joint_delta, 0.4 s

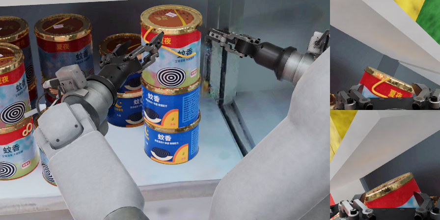R joints -78 51 1 130 37 19 33, 457 -157 342, 98 9 16, 15 -89 -43, 86. L joints 28 -57 9 -80 -66 15 52, 534 -47 341, 20 -97 16, -90 -11 43, 86. Camera -104 727 819, 51 -67 -55, -80 -60 0

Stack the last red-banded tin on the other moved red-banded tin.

R552565485478446462555499 L426438532594520505559499
